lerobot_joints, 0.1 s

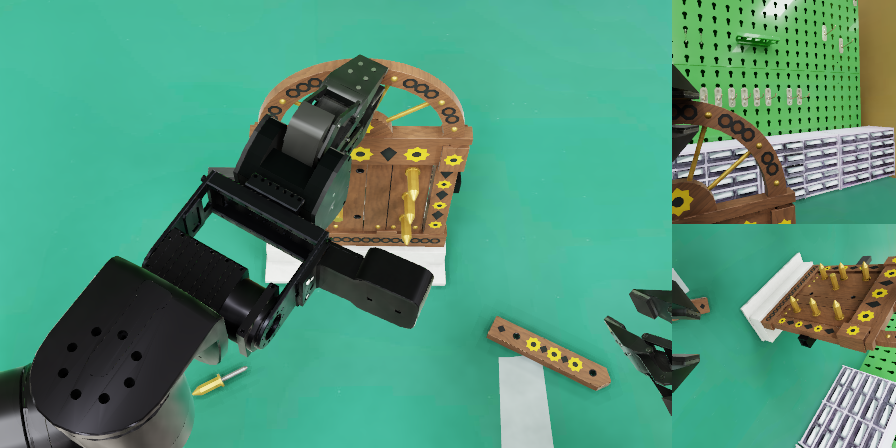R joints -30 -83 59 -133 -61 21 -13, 423 -204 185, 68 45 -58, 65 -73 21, 28. L joints -53 48 -80 -124 -32 44 -2, 557 36 339, 87 -50 -1, 1 5 -100, 20. Camera 140 55 832, 50 0 -86, 1 -100 0
{"right_j1.pos": -29.7, "right_j2.pos": -83.2, "right_j3.pos": 59.2, "right_j4.pos": -133.3, "right_j5.pos": -61.3, "right_j6.pos": 20.8, "right_j7.pos": -13.4, "right_grip.pos": 26, "left_j1.pos": -52.6, "left_j2.pos": 47.8, "left_j3.pos": -79.7, "left_j4.pos": -123.7, "left_j5.pos": -32.4, "left_j6.pos": 43.9, "left_j7.pos": -2.0, "left_grip.pos": 19}

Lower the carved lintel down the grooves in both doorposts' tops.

{"right_j1.pos": -29.7, "right_j2.pos": -82.8, "right_j3.pos": 59.1, "right_j4.pos": -132.9, "right_j5.pos": -62.9, "right_j6.pos": 21.0, "right_j7.pos": -13.9, "right_grip.pos": 37, "left_j1.pos": -52.6, "left_j2.pos": 47.8, "left_j3.pos": -79.7, "left_j4.pos": -123.7, "left_j5.pos": -32.4, "left_j6.pos": 43.9, "left_j7.pos": -2.0, "left_grip.pos": 0}
